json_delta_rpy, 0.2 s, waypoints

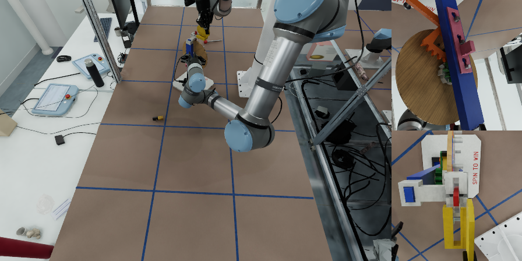R 359 13 399, -21 17 -96, -60 -80 -1, 5. L 441 121 322, 14 -97 -18, 97 10 20, 26. Camera 383 1114 1006, 2 -57 -82, -100 -4 0

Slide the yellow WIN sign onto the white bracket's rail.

{"right": {"position": {"x": 7.0, "y": -5.4, "z": -0.1}, "grip": 0.00}, "left": {"position": {"x": -0.3, "y": -0.2, "z": -0.1}}}
